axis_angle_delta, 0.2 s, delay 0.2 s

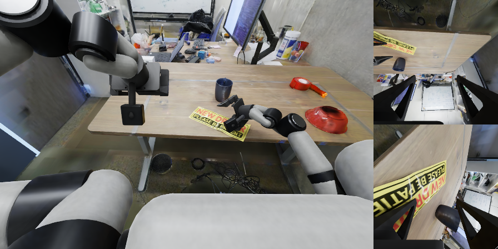R 532 -105 51, 55 61 -57, 37 44 82, 88. L 403 171 247, 56 2 -83, -2 100 2, 89. Camera 64 58 472, 69 0 -72, 0 -100 1

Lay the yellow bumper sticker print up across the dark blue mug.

right position: -4.2 -2.1 -1.2; rotation: -0.16 0.47 0.87 3.8; gripper: 8.9
left position: 0.0 0.0 0.0; rotation: 0.39 -0.44 -0.81 0.1
